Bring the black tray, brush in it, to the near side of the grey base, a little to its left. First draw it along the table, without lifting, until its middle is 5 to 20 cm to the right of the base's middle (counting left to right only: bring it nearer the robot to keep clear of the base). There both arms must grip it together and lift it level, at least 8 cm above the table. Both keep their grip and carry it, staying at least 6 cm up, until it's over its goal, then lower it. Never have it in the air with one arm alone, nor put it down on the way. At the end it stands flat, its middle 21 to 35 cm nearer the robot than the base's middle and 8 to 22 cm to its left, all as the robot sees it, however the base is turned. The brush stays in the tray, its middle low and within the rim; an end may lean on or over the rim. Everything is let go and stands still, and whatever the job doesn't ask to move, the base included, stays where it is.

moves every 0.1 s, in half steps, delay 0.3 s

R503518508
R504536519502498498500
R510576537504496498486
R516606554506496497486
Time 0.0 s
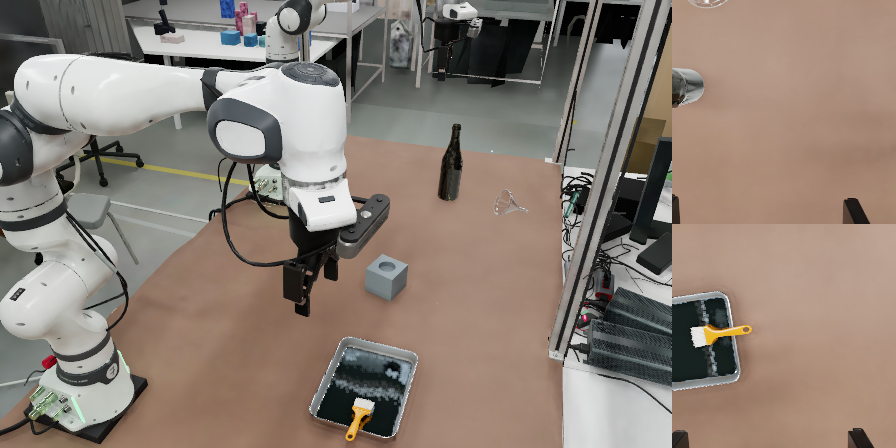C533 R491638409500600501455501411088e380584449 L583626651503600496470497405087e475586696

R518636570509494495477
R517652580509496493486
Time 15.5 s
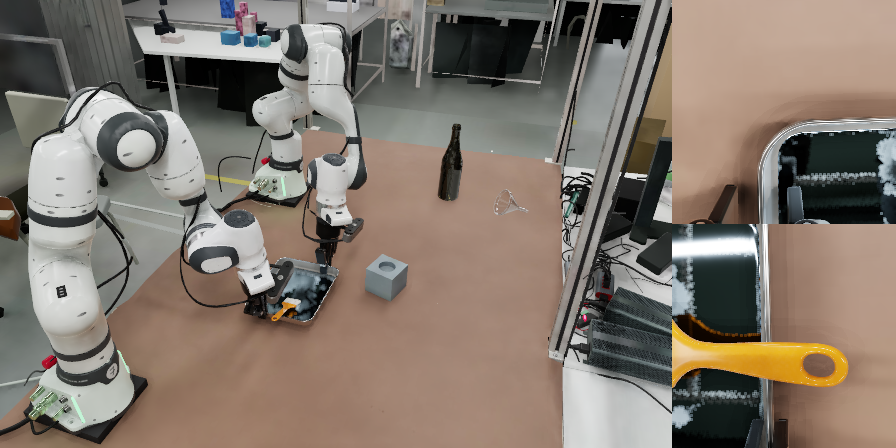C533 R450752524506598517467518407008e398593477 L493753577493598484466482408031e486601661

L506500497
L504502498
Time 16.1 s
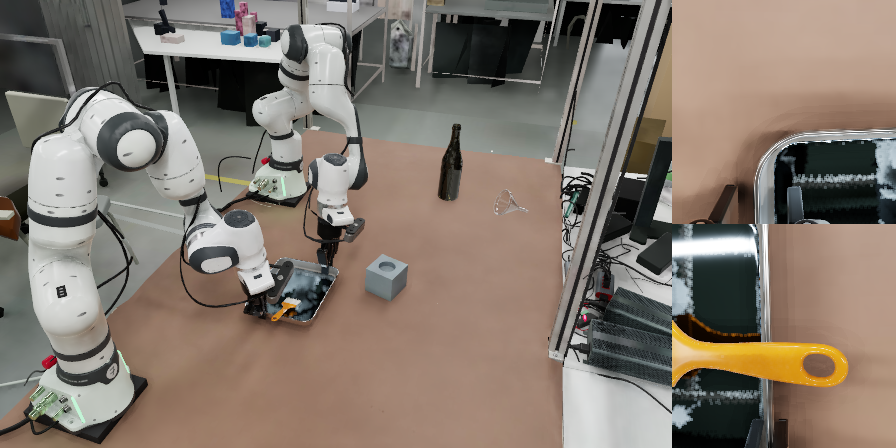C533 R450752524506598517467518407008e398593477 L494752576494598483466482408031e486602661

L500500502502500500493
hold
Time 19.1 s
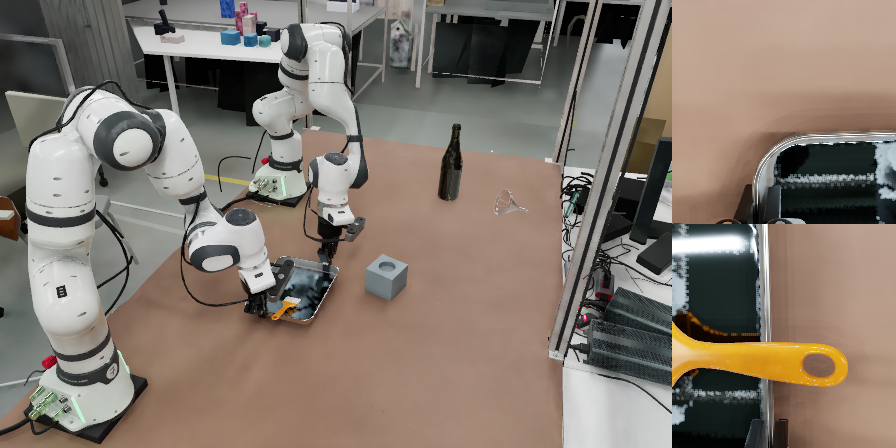C533 R450749524505599516468517407009e395592475 L494750576493599485468483407009e485600663

R485382504 L488382501494504495492
R485420506 L490422501494506497492
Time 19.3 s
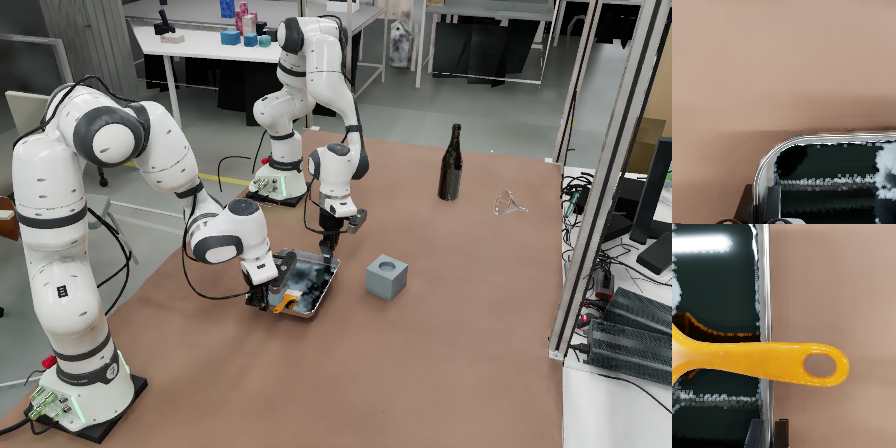C533 R451741524504599516468517407009e389589471 L495741576492599485468484407009e482596668

R487450507 L492454501496506498492
R489472507 L494476499496506500492
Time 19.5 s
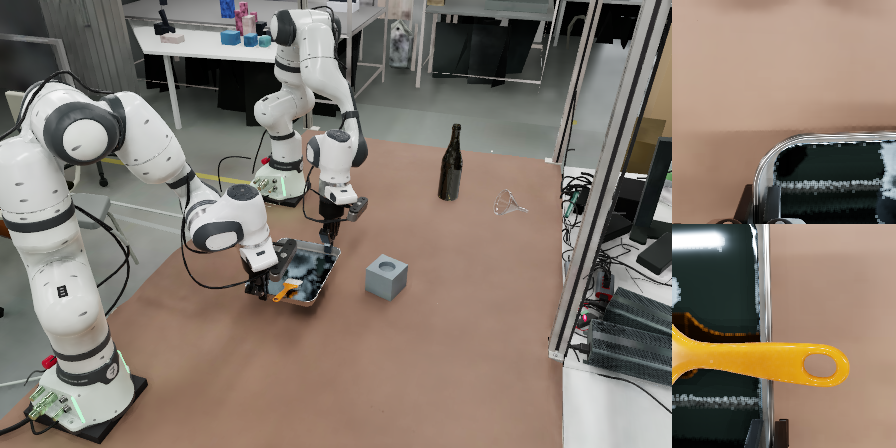C533 R451732524504599516468517407009e382586466 L495732576493599485469484406009e477592673

R489482507 L494488501
R491486507 L494492501
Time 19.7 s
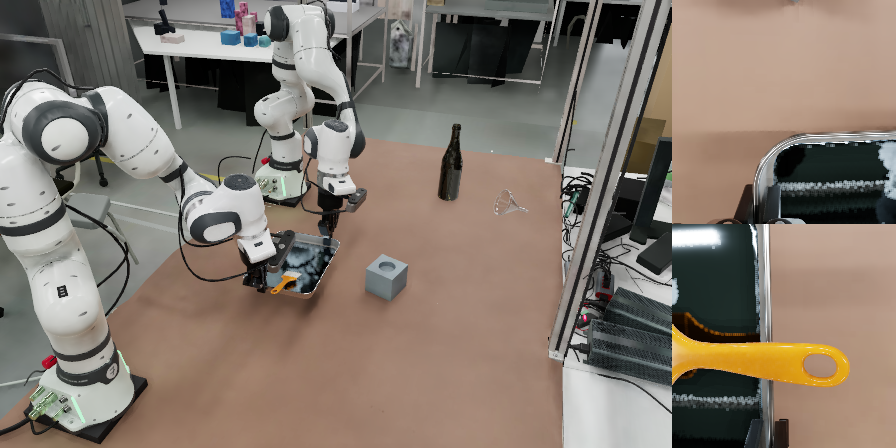C533 R451727524505599516469517407009e377585463 L494726576494599485468483407009e473590676

R491486505 L496492502
R494486503 L496490500
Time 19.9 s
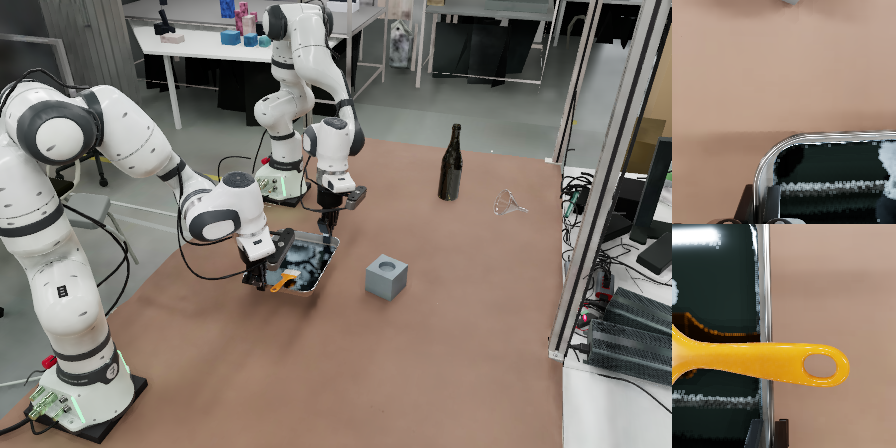C533 R451726524505599517469517407009e376584463 L494725576494599484468483407009e472589677

R496486502 L496492500
R500490500 L498494500
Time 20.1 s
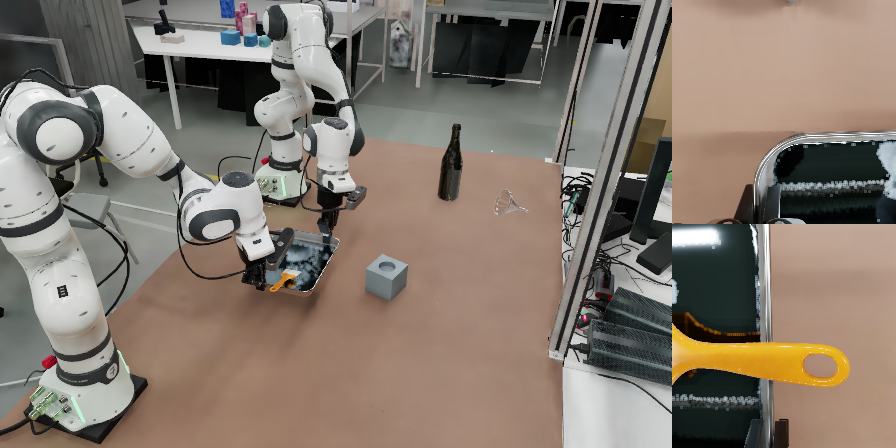C533 R450726524505599516468517407009e375584463 L494725576494599484468483407009e472589677

R502492500
R504496500
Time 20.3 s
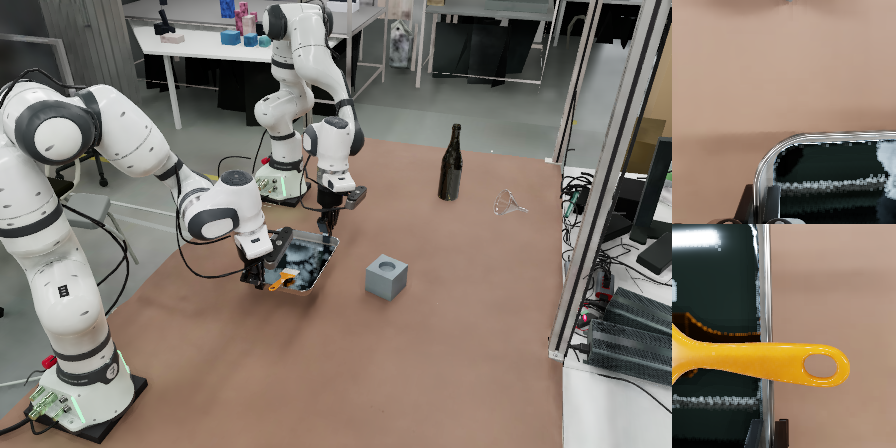C533 R449725525505599516467517407009e375584462 L494724576493598484467482407008e472589677

hold
L500504502
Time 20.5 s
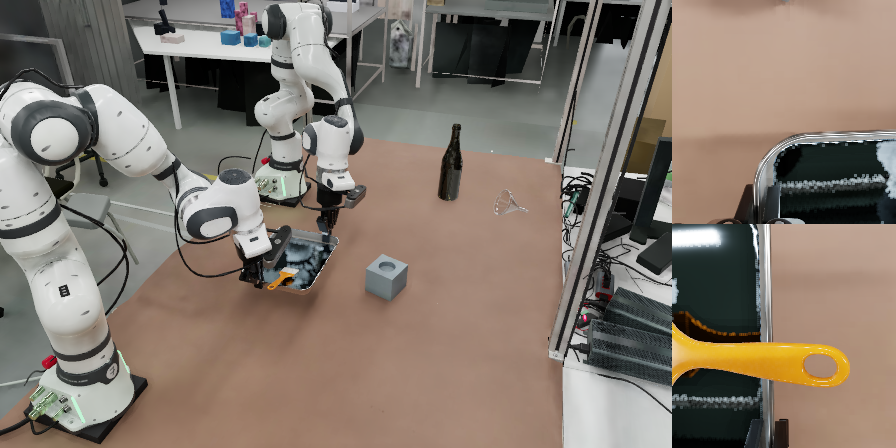C533 R449724525506598516467517407009e374584462 L494724576493598483466482408008e471589678

L500504502
L500504502
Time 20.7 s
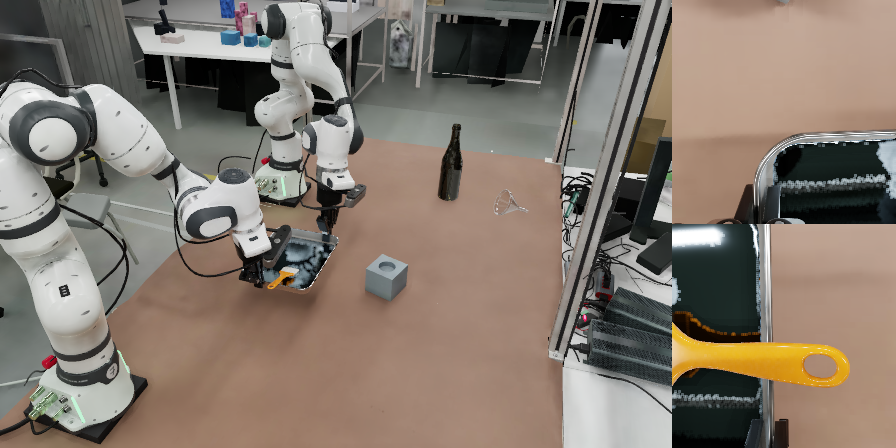C533 R449724525506598517467518407009e373584461 L494723576494598483466482408008e471589678

L500504502
L500504502
L500504502
L500504502
L500504502
L500504502
L500504502
L500504502
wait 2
R507502513 L504504515
R511502527 L511502529
R520502555 L520502557
R528504579 L528498579
R534506610 L539494607
